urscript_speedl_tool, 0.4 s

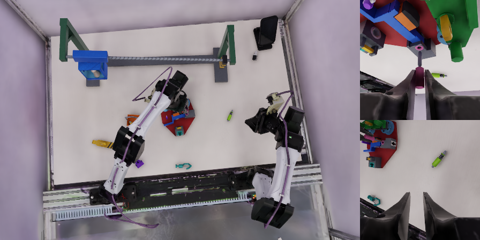R 289 1207 230, -55 61 57, 83 49 27, 20. L 31 1307 293, 17 98 -8, 30 2 95, 11. Camera 1391, 1 98 19, 100 -1 0

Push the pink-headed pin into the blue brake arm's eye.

speedl(in_tool([0.000, 0.000, 0.000, 0.00, 0.00, 0.00]), a=5) # right
rq_move(197) # right
speedl(in_tool([0.003, 0.001, 0.002, 0.00, 0.00, 0.00]), a=5) # left
rq_move(255) # left
